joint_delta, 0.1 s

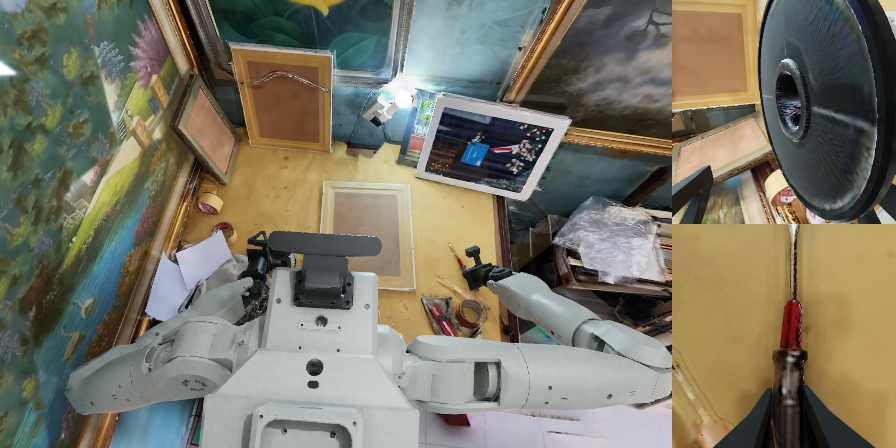R joints -26 -85 72 101 -70 -17 2, 433 -475 24, 45 21 -87, 43 -90 1, 20. L joints -17 54 -30 -125 -46 45 5, 444 244 137, 92 0 -38, -38 -1 -92, 89. Camera -123 -29 1325, 49 3 -87, 7 -100 1

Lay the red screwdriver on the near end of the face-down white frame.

R488465485555507472516488
